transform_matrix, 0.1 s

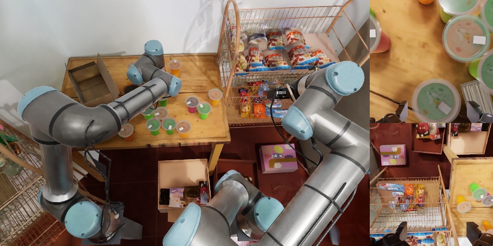R 371 -385 408, 47 1 -88, -1 100 1, 88. L 625 84 104, 0 0 -100, -42 91 0, 87. Camera -91 -28 1066, 48 -1 -88, -2 -100 0
right matrix: -0.882 -0.009 0.471 0.371 -0.003 1.000 0.014 -0.385 -0.471 0.011 -0.882 0.408; gripper: 0.088
left matrix: -0.906 -0.424 -0.002 0.625 -0.424 0.906 -0.003 0.084 0.003 -0.002 -1.000 0.104; gripper: 0.087

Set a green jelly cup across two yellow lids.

left matrix: -0.906 -0.423 -0.003 0.622 -0.423 0.906 -0.002 0.083 0.004 -0.001 -1.000 0.102; gripper: 0.088
